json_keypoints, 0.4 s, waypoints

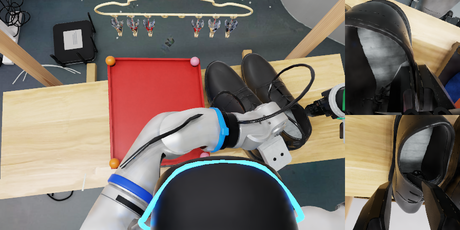R 248 -290 132, 6 18 -98, -36 92 14, 33. L 181 -135 111, -11 -4 -99, -50 86 2, 4. Camera 96 43 794, 22 -1 -98, -3 -100 0
{"right": {"points": [240.4, -311.0, 250.1, 257.2, -314.6, 128.3, 238.2, -265.3, 136.0]}, "left": {"points": [193.9, -129.8, 230.3, 175.1, -124.3, 111.3, 187.0, -144.8, 110.9]}}

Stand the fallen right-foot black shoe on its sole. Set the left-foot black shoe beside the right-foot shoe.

{"right": {"points": [240.4, -311.0, 249.9, 257.4, -315.0, 128.1, 238.0, -264.8, 135.9]}, "left": {"points": [192.8, -132.0, 208.5, 176.0, -125.1, 89.5, 186.1, -142.3, 88.8]}}
